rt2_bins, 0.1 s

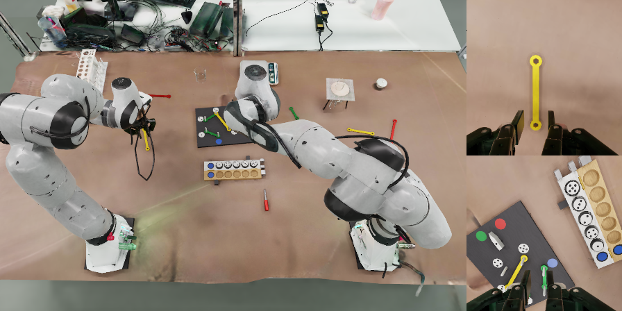R 405 15 193, 11 13 -99, -91 41 -4, 23. L 426 432 65, -1 1 -100, 29 -96 -1, 32. Camera -300 28 1286, 45 0 -89, 0 -100 0

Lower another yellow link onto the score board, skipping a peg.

0 128 128 128 128 128 128 190 128 128 126 128 128 128 160
